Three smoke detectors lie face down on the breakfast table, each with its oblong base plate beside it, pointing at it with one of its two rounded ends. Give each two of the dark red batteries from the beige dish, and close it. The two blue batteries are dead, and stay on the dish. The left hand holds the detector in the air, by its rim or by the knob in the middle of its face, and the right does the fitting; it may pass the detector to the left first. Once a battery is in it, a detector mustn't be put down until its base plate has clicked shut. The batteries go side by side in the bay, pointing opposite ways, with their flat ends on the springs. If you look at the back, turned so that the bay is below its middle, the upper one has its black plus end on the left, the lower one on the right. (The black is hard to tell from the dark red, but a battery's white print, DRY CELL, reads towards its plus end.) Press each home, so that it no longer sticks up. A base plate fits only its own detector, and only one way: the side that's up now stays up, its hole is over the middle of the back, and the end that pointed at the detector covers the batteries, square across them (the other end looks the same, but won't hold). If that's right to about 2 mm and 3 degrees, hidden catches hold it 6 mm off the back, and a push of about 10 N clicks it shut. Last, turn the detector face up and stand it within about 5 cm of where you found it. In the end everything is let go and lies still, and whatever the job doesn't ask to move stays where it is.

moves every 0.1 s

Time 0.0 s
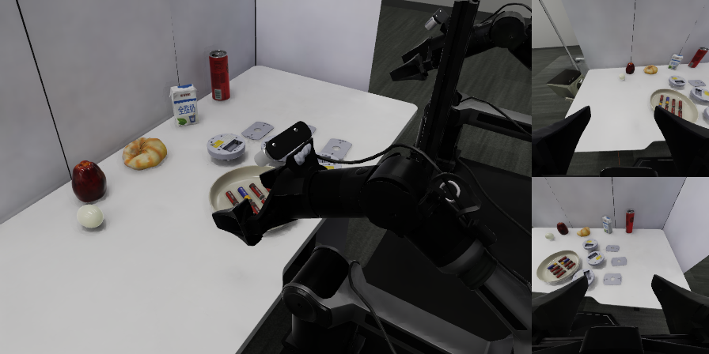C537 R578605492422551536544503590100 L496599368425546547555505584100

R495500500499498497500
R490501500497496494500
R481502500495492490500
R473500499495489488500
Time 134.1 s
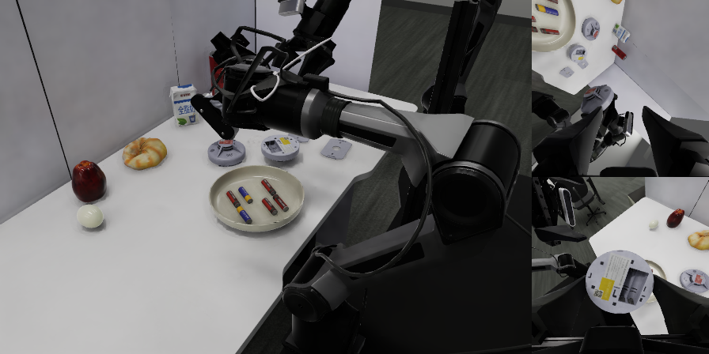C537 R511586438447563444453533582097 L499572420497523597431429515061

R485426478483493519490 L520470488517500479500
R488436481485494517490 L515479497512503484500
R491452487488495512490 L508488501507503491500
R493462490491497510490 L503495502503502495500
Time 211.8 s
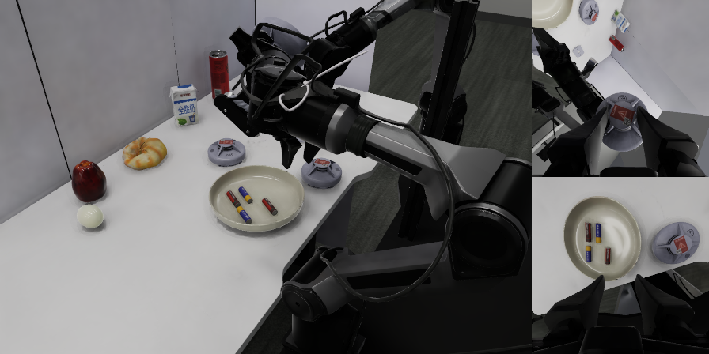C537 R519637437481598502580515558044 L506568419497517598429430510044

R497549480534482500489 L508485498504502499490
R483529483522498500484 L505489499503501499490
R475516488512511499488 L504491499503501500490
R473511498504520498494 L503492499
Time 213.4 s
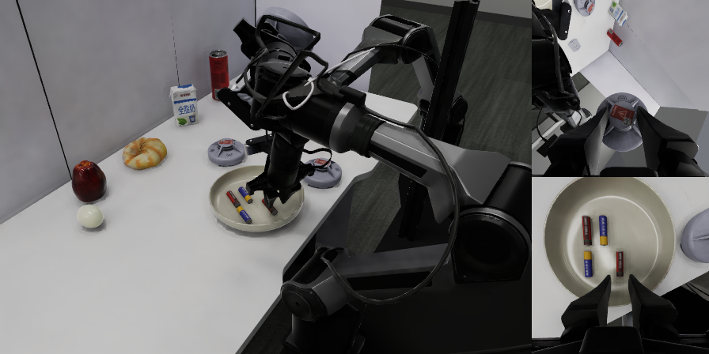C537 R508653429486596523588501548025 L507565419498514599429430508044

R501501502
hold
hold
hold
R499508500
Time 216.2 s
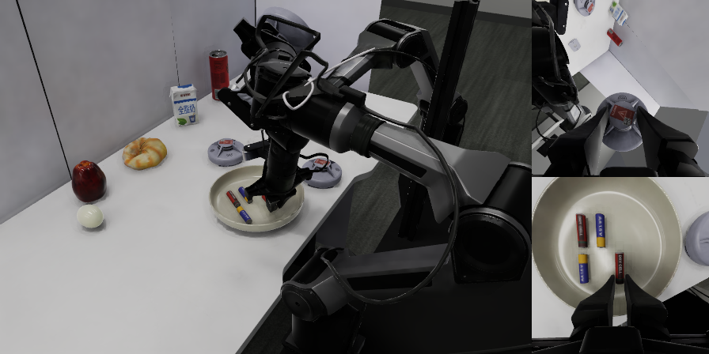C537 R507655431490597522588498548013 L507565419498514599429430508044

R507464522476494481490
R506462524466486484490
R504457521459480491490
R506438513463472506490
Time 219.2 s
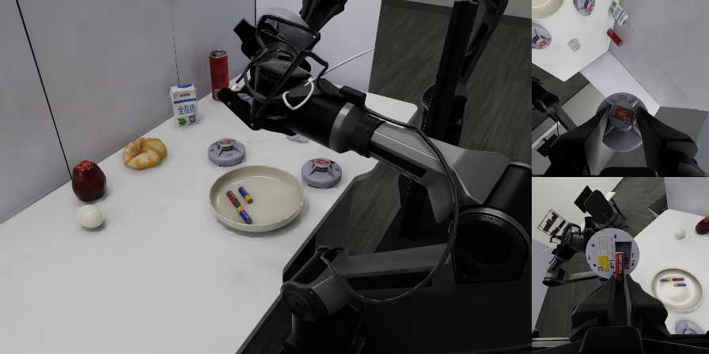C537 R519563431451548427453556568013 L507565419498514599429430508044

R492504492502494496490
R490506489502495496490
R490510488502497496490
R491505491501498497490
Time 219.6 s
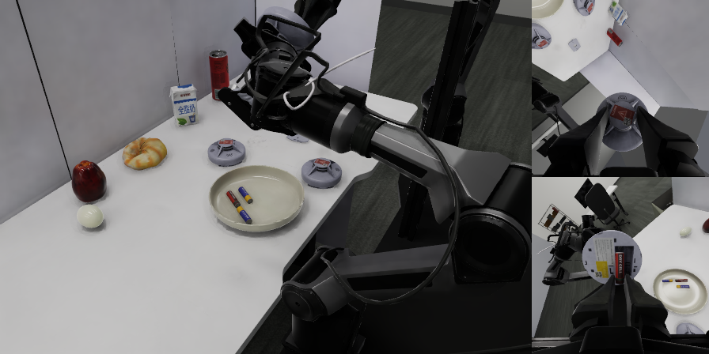C537 R517564427456550425452557566013 L508565419498513599429430508044

R490499495
R487491500
R486487502
R487487503 L502502500
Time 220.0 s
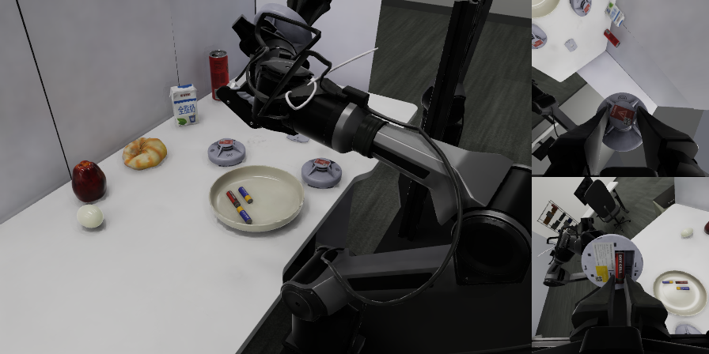C537 R514562427458552425451557566013 L506563418495512599429430505044

R488488503 L504504500
R490490502499502502490 L505505500498503500490
R490492501498504503490 L505505500498503500490
R490493500495507507490 L505504500498503500490
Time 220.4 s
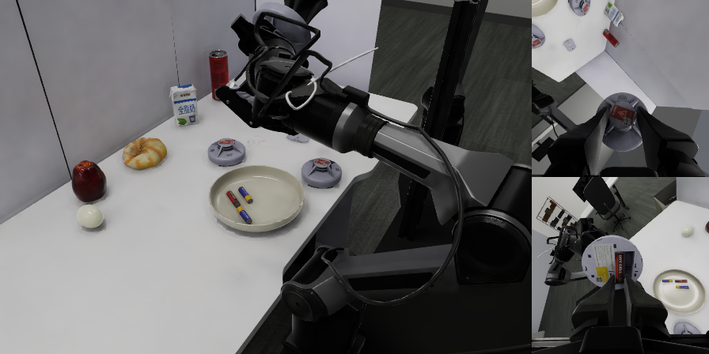C537 R513562427460553425451557566013 L506563418495512599429430504044

R489495499493510510490 L505504501499503500490
R488495499492510511490 L504504501
R487493500493510510490 L504503501
R487491500494507508490 L504502501
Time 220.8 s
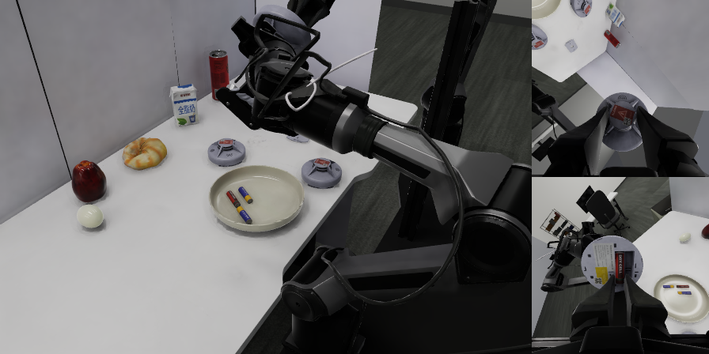C537 R513563426452546426451557567013 L506564418495512599429430505044

R488490501496506506490 L504501501
R489490501496505505490 L504501501
R489490501497505504490 L504501501
R490490502497504504490 L504501501
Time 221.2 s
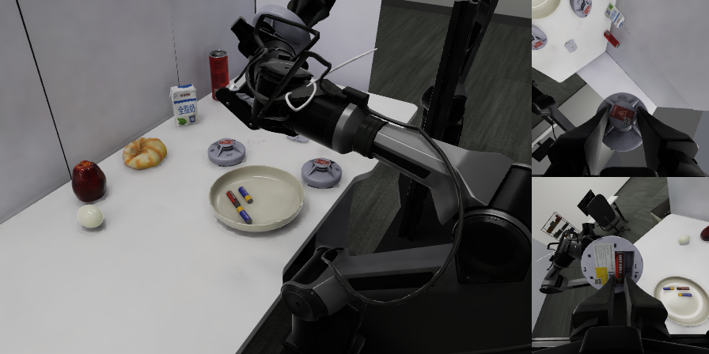C537 R513563426450545426451556567013 L506564418495512599429430505044

R490489502497504503490 L505501501
R495496500497504503490 L505501501
R500502499497504503490 L504501500
R502505499497504503490 L504501500
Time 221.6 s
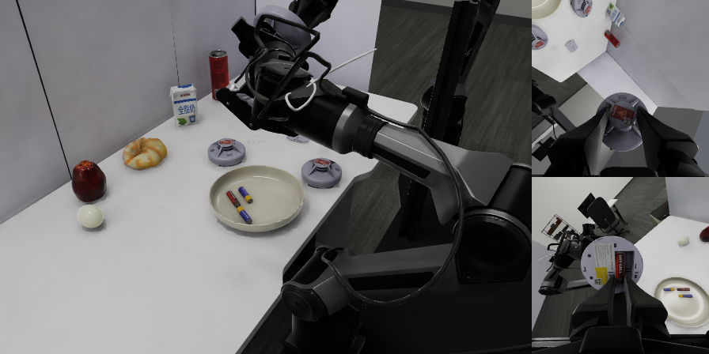C537 R513564426448543426452557567013 L506564418496513599429430506044

R504507499498502502490 L504500501
R502504500 L502499501
R501503500
R499502500 L499498500
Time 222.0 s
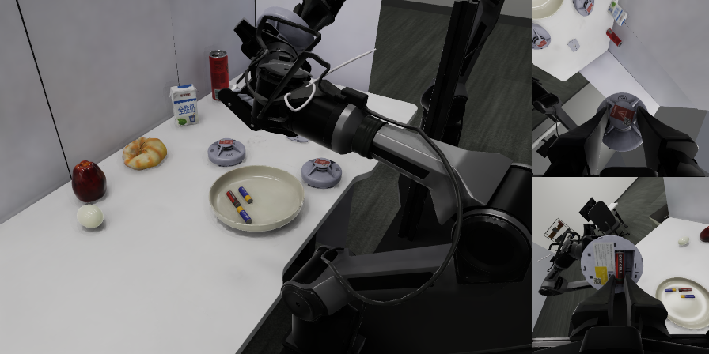C537 R515565426447541426452557567013 L507565418498513599429430508044

R499502500 L499498500
R499502500 L499498500
R499502500 L499498500
R499502500 L499498500
R499502500
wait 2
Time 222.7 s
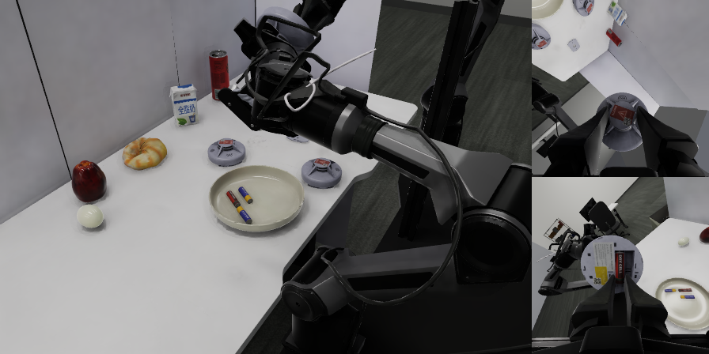C537 R514565426446541426451557567013 L507565418498513599429430508044

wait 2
R499501500500500500514
R499501500500500500509
R499501500500500499506
R501502499 L498499500
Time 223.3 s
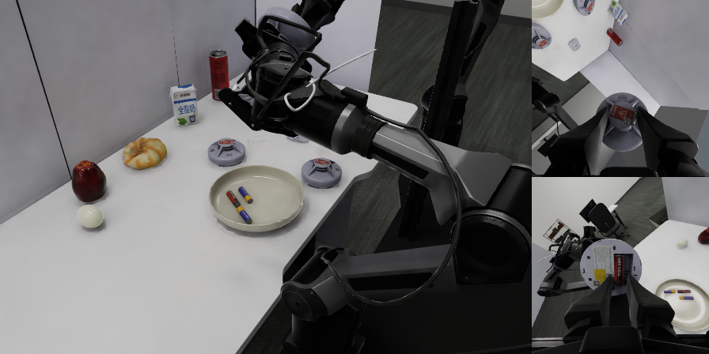C537 R514564426445540426451556567022 L508565418498513599429430508044

R501502499 L498499500
R501502499 L498499500
R506497507501498497500 L498499500
R510491515503497496500 L498499500
R510489515503497497500 L497499500
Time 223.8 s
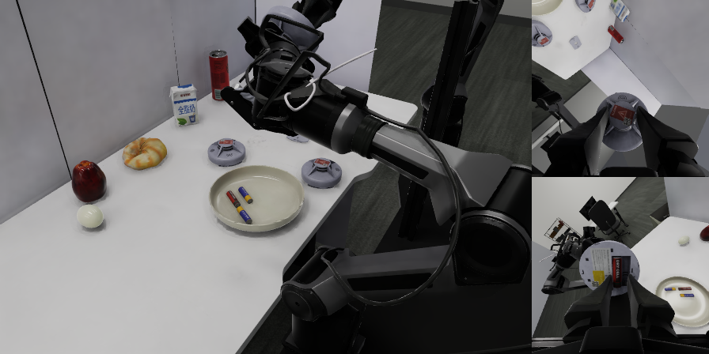C537 R515563427448542426452558566022 L509565418501513599429430510044

R508488515503498499500 L494500500500497500490
R504492509 L493501500499496500490
R502495505 L494501499499497500490
R501498502 L493501499499497501490
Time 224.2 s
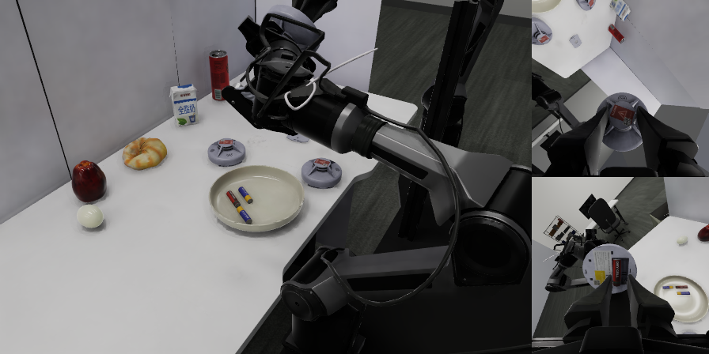C537 R515561429449543425452557566022 L509564419501513599428431509044

R501499501 L494502499
R501500499501500501478 L497502500
R500500497501500501478 L498501500
R497502495501500501493 L497501500
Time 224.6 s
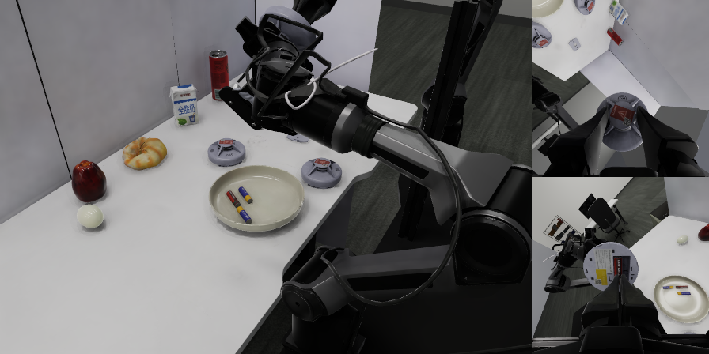C537 R514562428449543425452558566000 L508565418499513599429430509044

R495504492
R491508491
R487512490
R487513491
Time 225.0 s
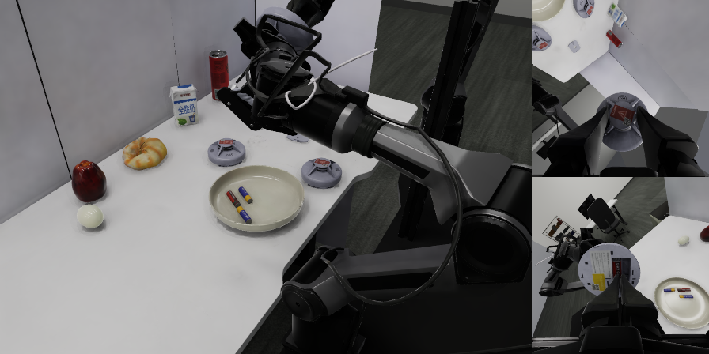C537 R511564426448543426452557567000 L506565418496514599429430507044

R488514491 L503499500
R494513492 L506498501501503498490
R498512492 L509497501502504498490
R500511492500498498500 L511497501502505498490
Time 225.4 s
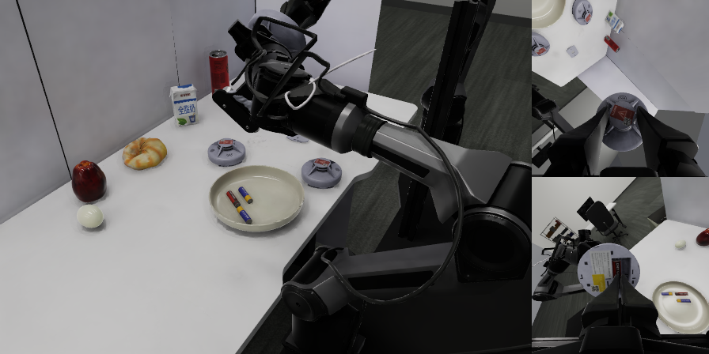C537 R508565426446542427452556568000 L504566418492515599430429505044

R501511492500497498500 L512496501502505498490
R512499500500497498500 L512495501502505499490
R523487508501497498500 L513495501502506498490
R527488518503497498500 L513495501502506498490
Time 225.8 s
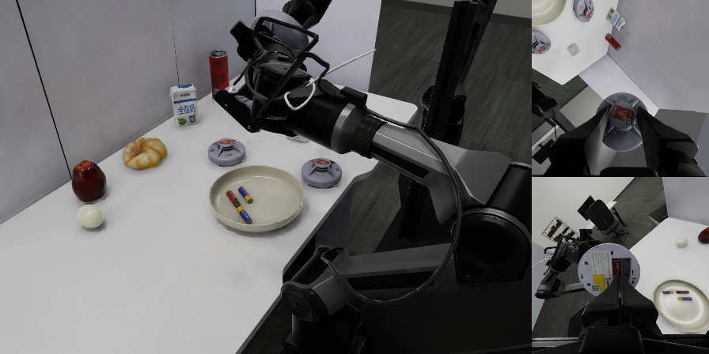C537 R511564427448543426452557567000 L506565418496514599429430507044

R527490526506496500500 L509496500502504499490
R517510533518493503514
R510530534529489505507 L495502499499497502490
R500552532538484505500 L494502499499497502490
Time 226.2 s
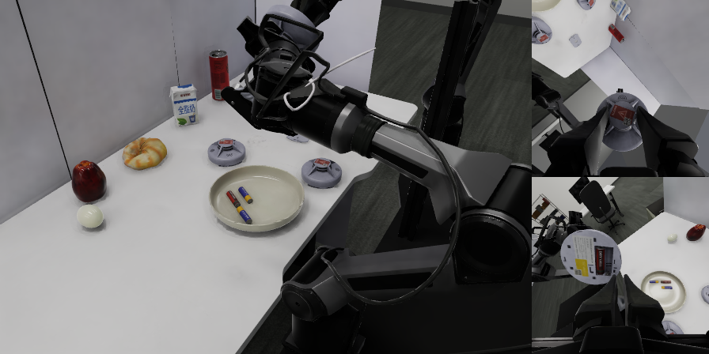C537 R514569435453556432446543572007 L509564419501512599428431509044

R492567529542481504500 L495502500499497501490
R486575526542477503505 L496502500
R485576524541474502505 L496502499
R485574520539471501506 L498501499
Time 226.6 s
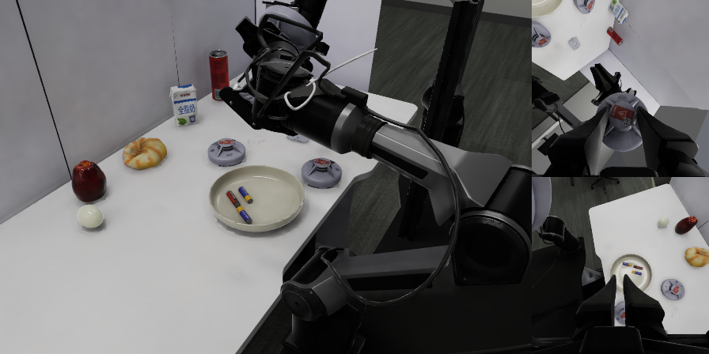C537 R509595443466581453427509568010 L508564419499513599429430508044

R484573518536470500500
R483572516533469499505
R482572515530468498500
R480570511528465498505
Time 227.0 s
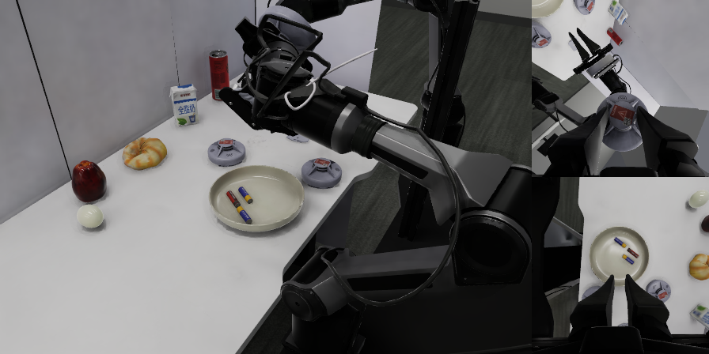C537 R504623447483595475407494537016 L508565418498513599429430508044

R479570508527463498500
R478559501526461499505
R477548495526460500500
R475525487526461504505
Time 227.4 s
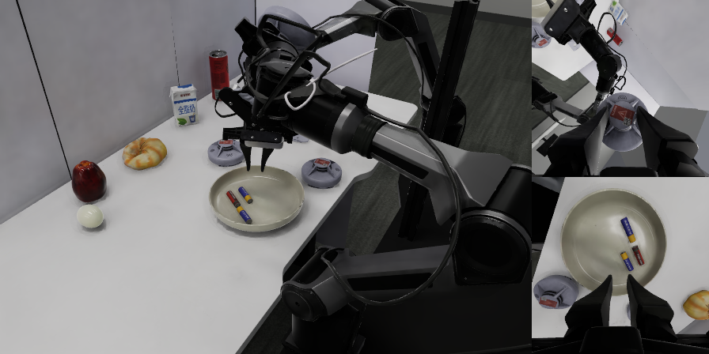C537 R497645445492600497401491492022 L508565418498513599429431508044

R475508483526464507500
R477503482523471508500
R480506483520478509500
R487512491513487506500
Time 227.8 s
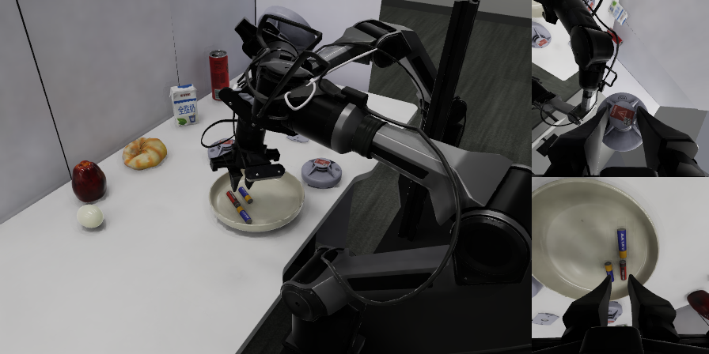C537 R490651437481597515410489457024 L508565418498513599429431508044

R492515498508493504500
R494507502503497503500
R495499505
R497495506
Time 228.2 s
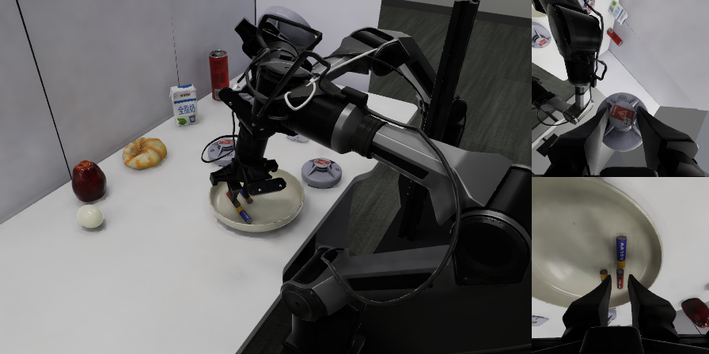C537 R489655435479596517413489452024 L508565418498513599429431508044

R498494506
R499494506
R499494506
R499494506
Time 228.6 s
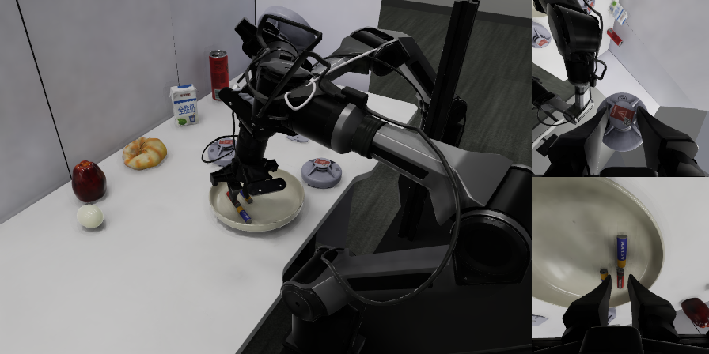C537 R489655436478596518413490452024 L508565418498513599429431508044

R498494504
R499494503
R499495502
R500497501
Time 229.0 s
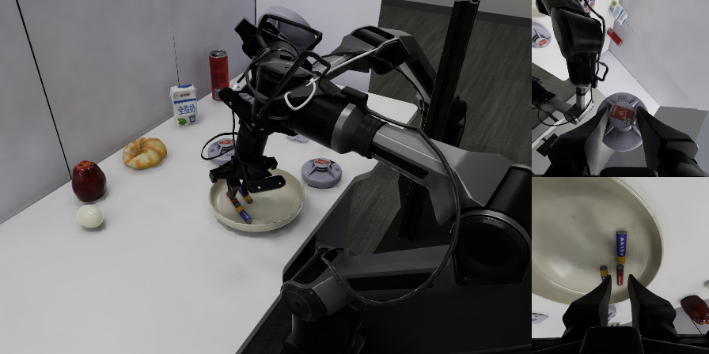C537 R488654437477596518413489452024 L508565418498513599429431508044

hold
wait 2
R499507499500501500500
R499515498500502500500
R499518498
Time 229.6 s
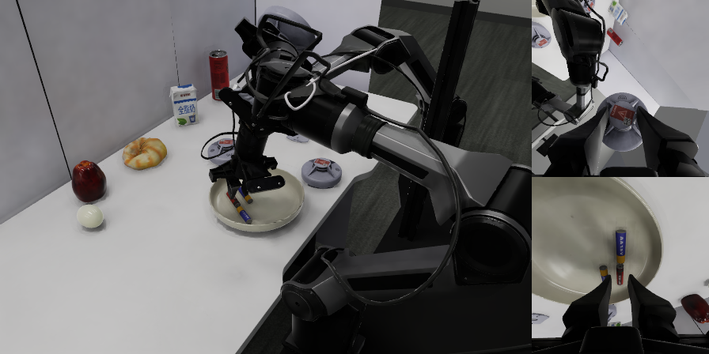C537 R488654437477596519412488453024 L508565418498513599429431508044

R498520497
R499518497
R500514497
R500510498
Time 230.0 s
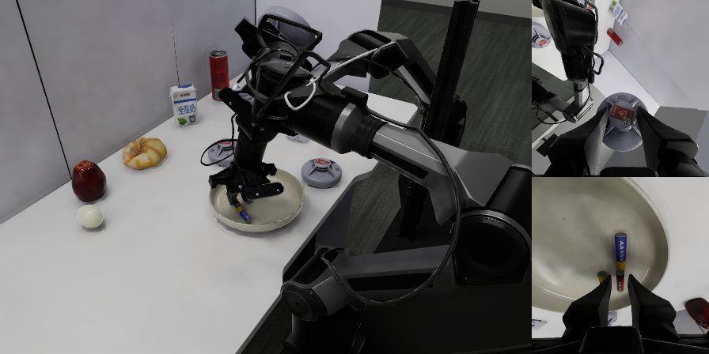C537 R488658437478596519412488454024 L508565418498513599429431508044

R500508498
R500507498
R500507498
R500507498
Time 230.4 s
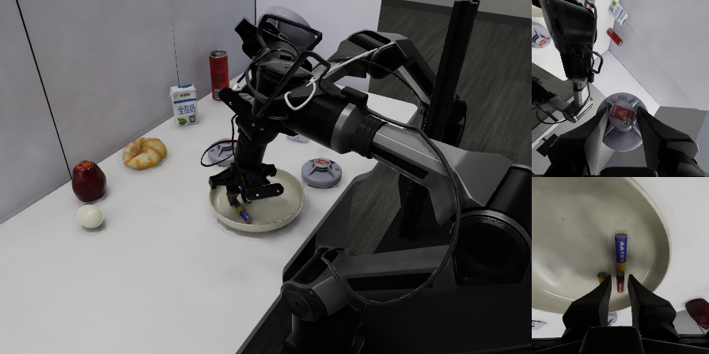C537 R488659437478596519412489454024 L508565418498513599429431508044

R500506498
R500503498
hold
hold
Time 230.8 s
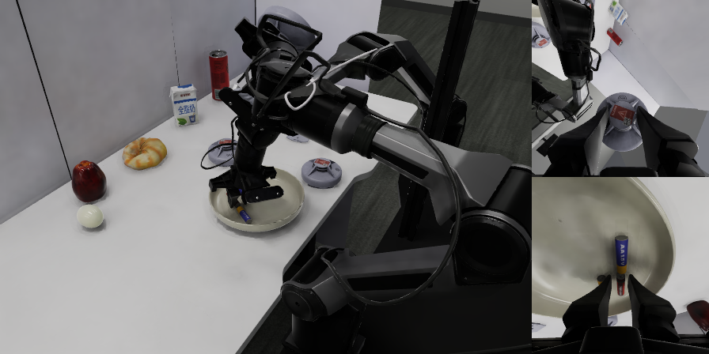C537 R488660437478596519412489454024 L508565418498513599429431508044

hold
hold
R500500500500500500476
R500500500500500500476
R500500500500500500488
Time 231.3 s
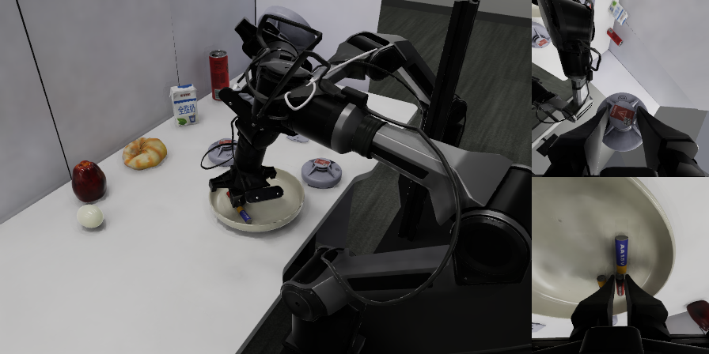C537 R488660437478596519412489454013 L508565418498513599429431508044

R500500500500500500488
R500500500500500500488
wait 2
R500495500
R501491500
R502480502499501499490
R502469503
R505454510491509497490
R508446518484516495490
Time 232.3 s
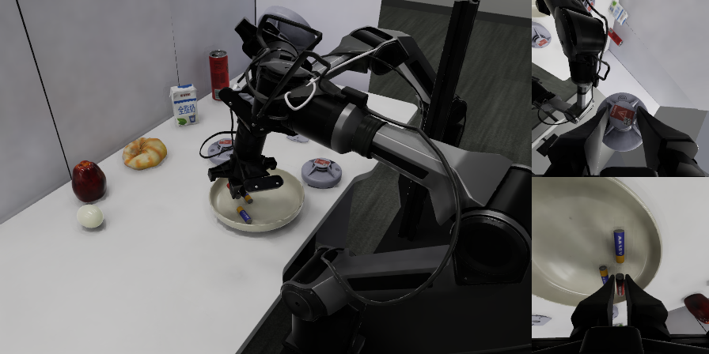C537 R488652438480597516410488459013 L508565418498513599429431508044

R510446523475526493490
R511449524470531493490
R514444518467533495490
R517439512466534497490
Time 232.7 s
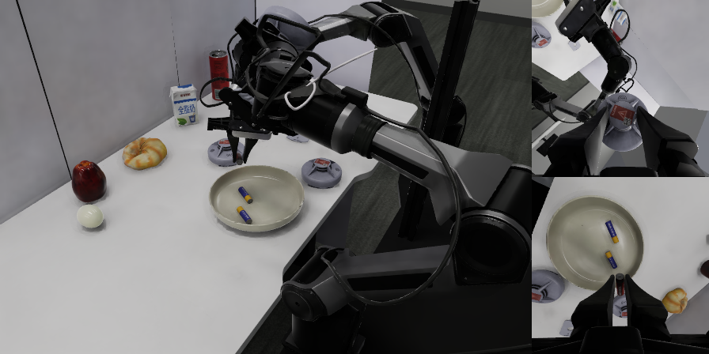C537 R490635445486599490401486496013 L508565418498513599429431508044

R522430504467534499490
R524423498469534501490
R526419493469533501490
R527418492469532501490
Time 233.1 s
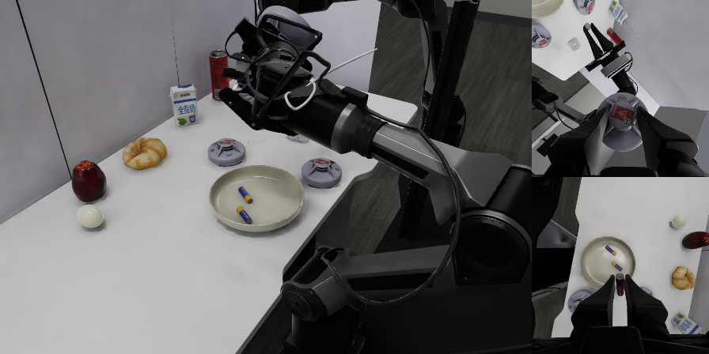C537 R496610446475590465408490539013 L508565418498513599429431508044

R527418492467531499490
R527418493465530497490
R526418492462528496490
R526418492461526495490
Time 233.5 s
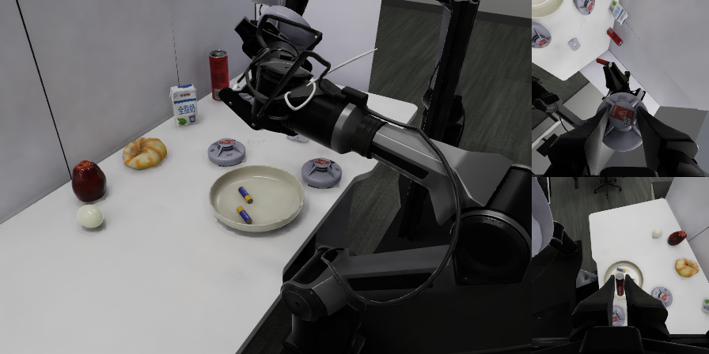C537 R503584444460574445428512568013 L508565418498513599429431508044

R524421490460522494490
R523425488461519494490
R516438482465515495490
R510448477469512496490
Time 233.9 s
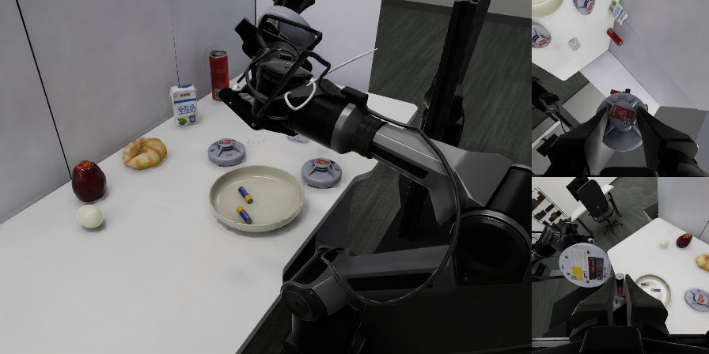C537 R508561440450552430447546572013 L508565418498513599429431508044

R501469476478507498490
R496485476487504499490
R497494484493501500490
R498496491496500501490
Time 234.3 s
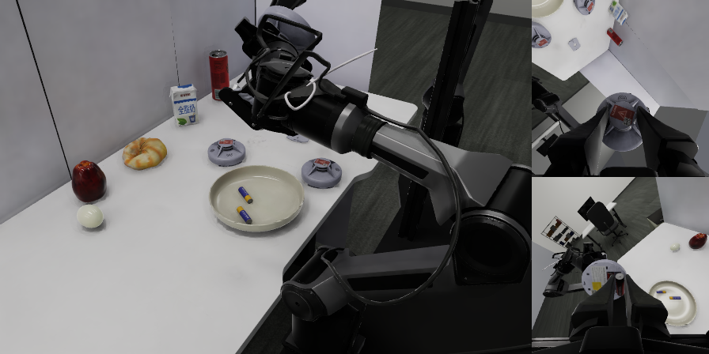C537 R508556434447543427452556567013 L508565418498513599429431508044

R499498496
R499498497
R499498498
R500498498
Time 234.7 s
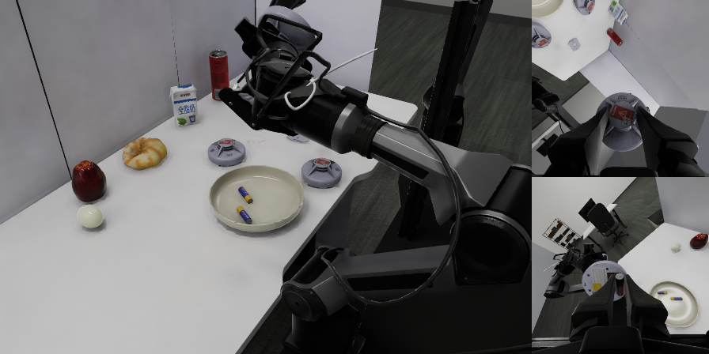C537 R507556434447542426452557567013 L508565418498513599429431508044

R500499499
hold
hold
hold
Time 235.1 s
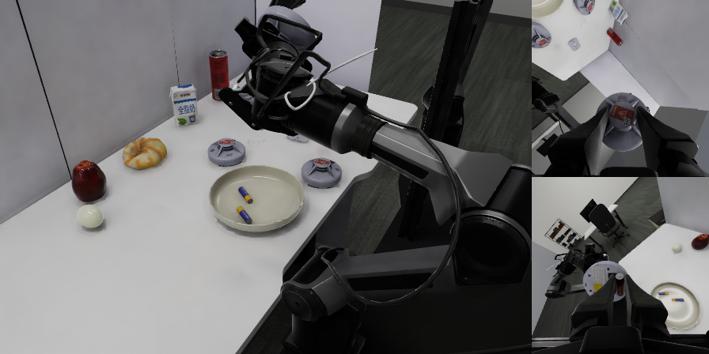C537 R507556433447541426451557566013 L508565418498513599429431508044

hold
R501499499499502500490
R502499499498503500490
R501500497497505502490
R502499495496505505490
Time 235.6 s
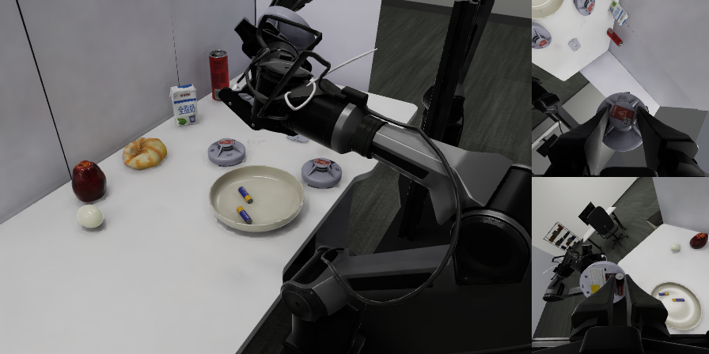C537 R507558433444540427454558567013 L507565418498514599429430508044

R499501491497503505490
R496504489498501503490
R498507492
R502509495
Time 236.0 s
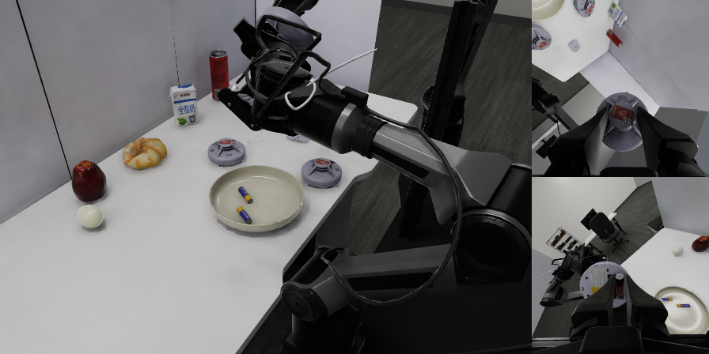C537 R506559430442536427453559566013 L507565418497514599429430508044

R508513496
R513516497
R514517497
R513517496 L499498501
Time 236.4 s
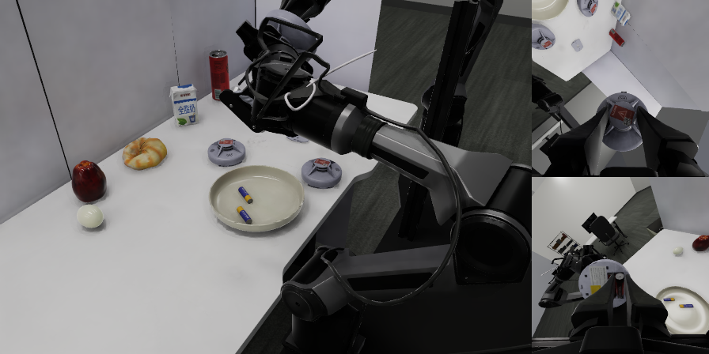C537 R508561430439533428454559566013 L509566418500515599429431510044

R509515496503497498490 L498496501
R507514495504496496490 L497496500
R505514494507493493490 L496496500
R503514493509491489490 L496496500
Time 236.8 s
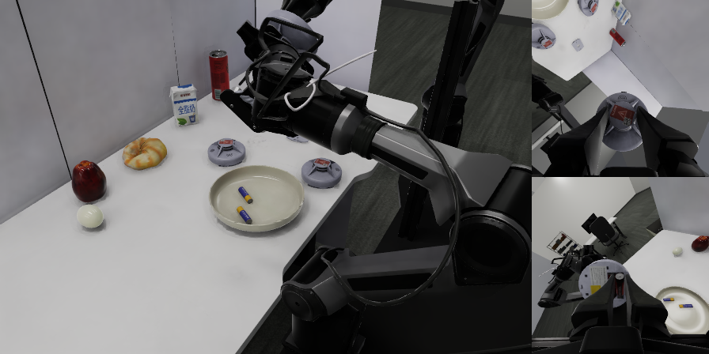C537 R508561430440534428453558567013 L509566418500515599429431510044

R503515492509489488490 L497497500
R504517492508490487490 L498497500
R505517493506492489490 L499498500
R507517494505494491490
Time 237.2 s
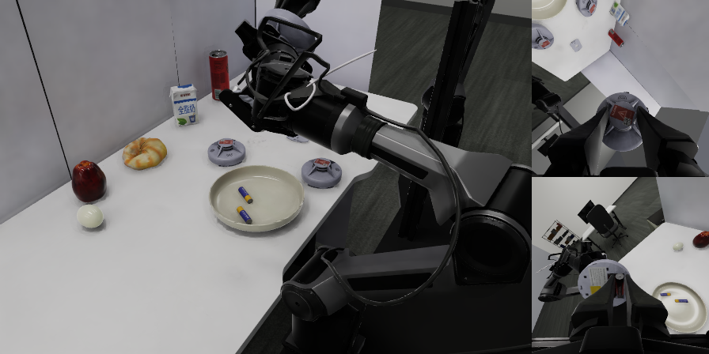C537 R507561429446542427453557567013 L508566418498514599428431509044

R507517495504494493490
R508517494503495493490
R508518494503495493490
R507518494503495493490
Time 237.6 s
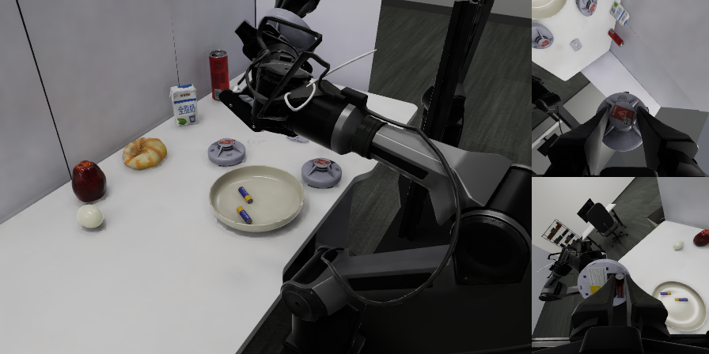C537 R507561429447542427453557567013 L508566418499514599428431509044

R502510496503495494490
R497502498503496495490
R495499499502497496490
R494496500501498497490
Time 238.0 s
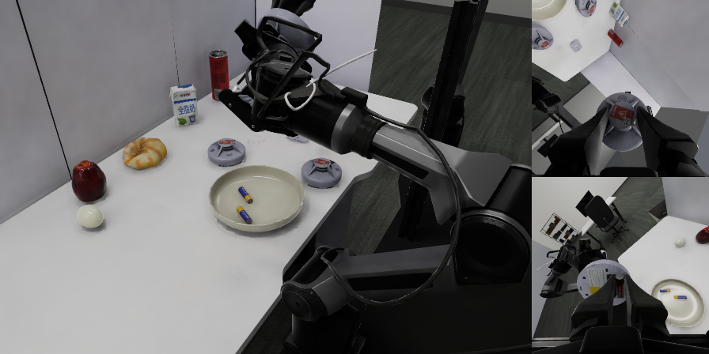C537 R506561429451546426453557567013 L508565418498514599429430508044

R496496500
R498497501
L502501500
L502502500
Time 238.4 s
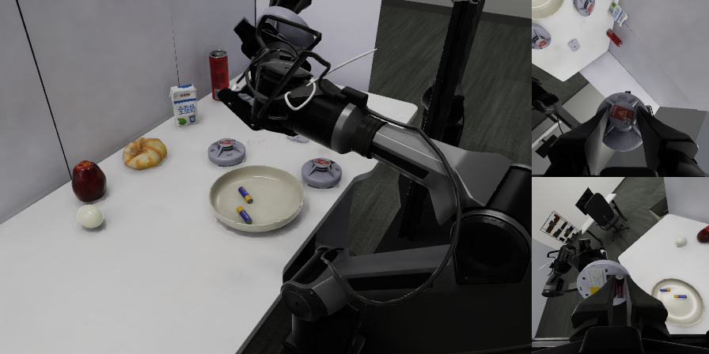C537 R506560429453547426453558567013 L507565418497513599429430508044

L502502500
L502502500
L502502500
L502501500
L502501500
L502501500
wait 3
R500500500500500500514
R500500500500500500509
R500500500500500500505
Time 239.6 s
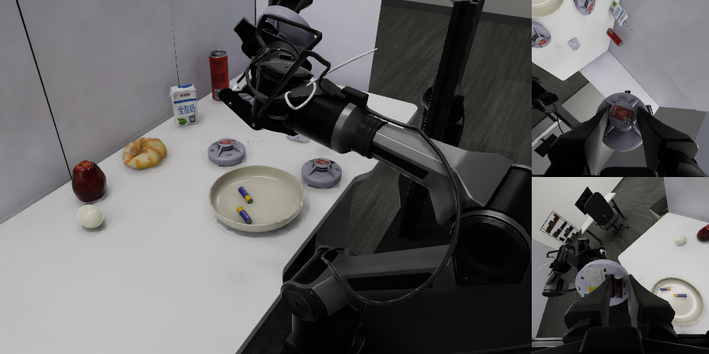C537 R506560429453548426454558567022 L508565418498513599428431508044

hold
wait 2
R506494506500501503500
R513490512500502506500
R515491514500502505500
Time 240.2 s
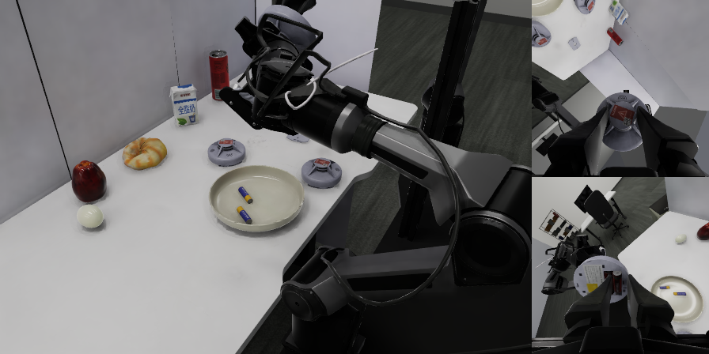C537 R508561430453548426453558567021 L508564419498513599428431508044

R514488513499502505500 L498502500
R509489509498502505500 L498502500
R506492505499502504500 L498502500
R503492503499502504500 L498502500
